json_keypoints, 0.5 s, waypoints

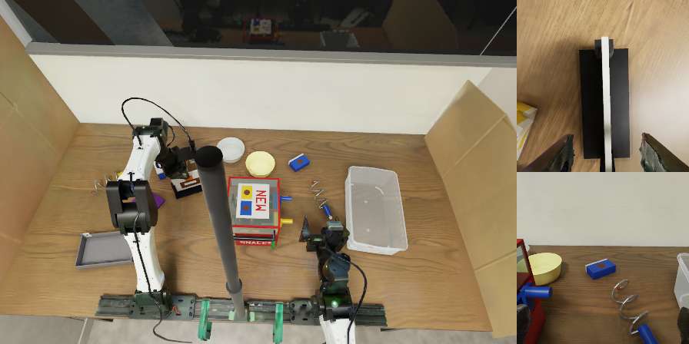R 245 -235 186, 100 6 -7, 6 -100 -2, 93. L 443 237 120, 12 -32 -94, -93 -36 1, 43. Camera -112 -36 1008, 54 0 -84, 3 -100 2
{"right": {"points": [125.5, -242.5, 193.8, 241.8, -179.0, 186.8, 248.3, -291.6, 184.2]}, "left": {"points": [429.2, 275.7, 233.0, 414.2, 225.6, 120.6, 472.5, 248.4, 120.1]}}

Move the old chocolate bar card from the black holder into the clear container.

{"right": {"points": [125.5, -242.5, 193.8, 241.8, -179.0, 186.9, 248.3, -291.6, 184.3]}, "left": {"points": [430.3, 269.7, 214.8, 416.0, 219.4, 102.4, 473.3, 243.1, 101.6]}}
